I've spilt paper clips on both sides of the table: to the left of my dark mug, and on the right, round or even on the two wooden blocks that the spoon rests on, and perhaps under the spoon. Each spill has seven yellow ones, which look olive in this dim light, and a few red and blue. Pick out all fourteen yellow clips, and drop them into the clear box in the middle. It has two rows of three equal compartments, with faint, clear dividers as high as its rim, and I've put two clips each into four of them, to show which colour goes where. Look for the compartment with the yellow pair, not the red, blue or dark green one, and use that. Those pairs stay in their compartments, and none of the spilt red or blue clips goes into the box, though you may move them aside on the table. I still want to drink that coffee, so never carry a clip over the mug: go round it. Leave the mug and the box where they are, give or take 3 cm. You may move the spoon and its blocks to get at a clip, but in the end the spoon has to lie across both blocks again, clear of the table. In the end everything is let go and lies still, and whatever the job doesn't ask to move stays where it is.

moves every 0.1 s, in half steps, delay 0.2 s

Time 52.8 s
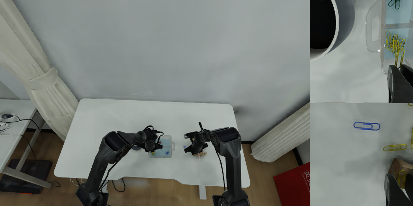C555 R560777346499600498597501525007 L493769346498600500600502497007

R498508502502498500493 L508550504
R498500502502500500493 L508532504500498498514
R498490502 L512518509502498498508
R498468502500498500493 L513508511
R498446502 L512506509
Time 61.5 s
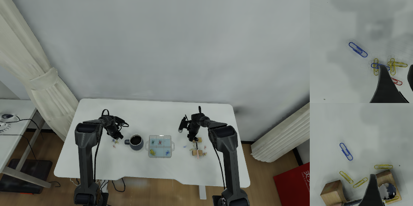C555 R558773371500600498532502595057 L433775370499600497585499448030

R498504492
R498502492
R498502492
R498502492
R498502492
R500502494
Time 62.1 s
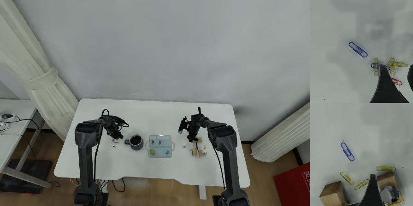C555 R557774371499600498532502595057 L433775370499600497585499448030

R500502496
hold
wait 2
R502510494498500498490 L502512498498502500490
R502520490496500498490 L504526494496502500490
R502532492498500500495 L504538494
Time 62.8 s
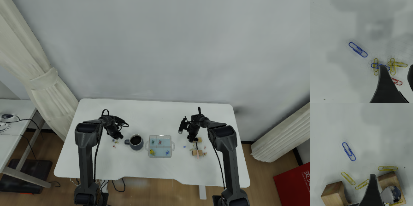C555 R557774370500600497532503595053 L433775370499600497585499448025

R502540496 L504544498
R500538500 L502532504502502500500
R500534502 L500518508
R498522504 L500508508
R498512506 L500506506
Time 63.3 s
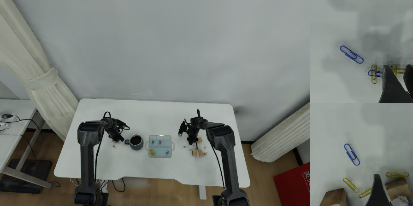C555 R558781368500600495532504595048 L433782368499600495585498447020

R498506508 L498508506
R498502510 L498510504
R498504510506500500500 L500512504
R498506510 L498512506
R498510508 L498508506
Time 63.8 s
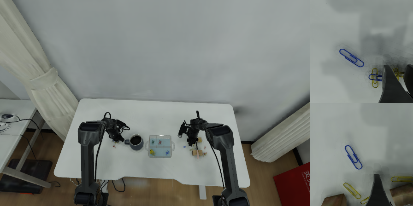C555 R558784368500600495532505595048 L433784368499600496585498447020

R500516504 L498504508
R500514502 L498502508504500500480
R500508502 L498502508504500500480
R500508502 L498502506502500502493
R500508502 L498502504502500502493
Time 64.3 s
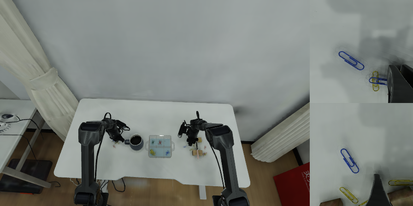C555 R558784369499600497532503595048 L434785369499600496585499447008

R500508502 L498502502502500500493
R500508502502498500460
R500508502502498500460
R500508500500500500467
R502508498500500500469
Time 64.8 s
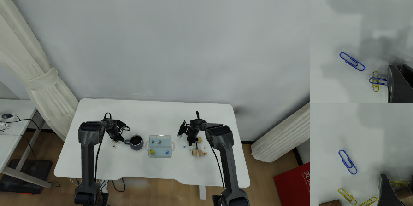C555 R558785369499600498532502595031 L434785369499600497585499447008

R502508498500500500469
R502508498500500500469
R500506498 L500494500
R500506498 L500486500498500500493
R502500498 L500466498
R502494498 L500446498496500500493
R502478498498500498490 L500444498
R502462498 L500452492494500500493
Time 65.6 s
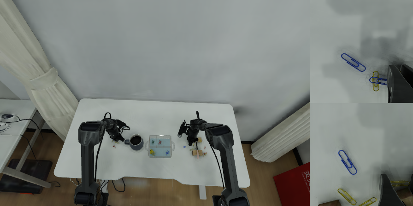C555 R558785369499600498532502595031 L434782371499600499585500447008

R502446498496500498490 L500468492
R500432500 L500478492
R498436504 L500484492
R498448504 L500486494
R500464502 L500484494
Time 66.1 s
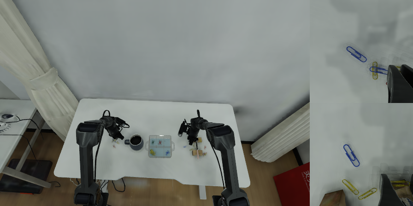C555 R558779369500600496532503595031 L433778370499600498585500447008

R500474502 L500488496
R500478502 L500492498
R500478502
R500478504
R500478504
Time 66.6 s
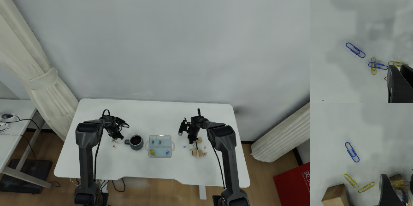C555 R558777369500600496532504595031 L433776370499600496585499447008

R500482504
R500488504
R500494502
hold
hold
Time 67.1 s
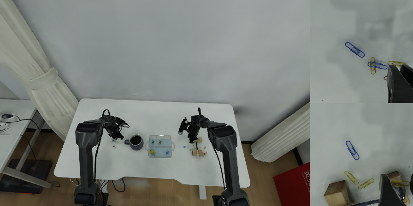C555 R558774369500600496532504595031 L433776369499600496585499447008

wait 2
R492492492
R485484485498500500490
R460472458498496500490
R441466435498492500490
R414472406500488500490
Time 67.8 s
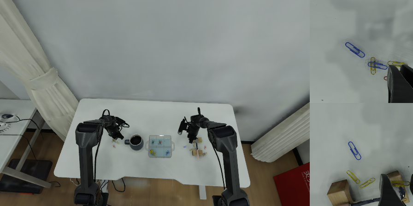C555 R555772367500600496531504595031 L433776370499600496585499447008

R397480393502486502490
R385490387504486502490
R383496387504486502490
R376498404504486504490
R370498418504486504490
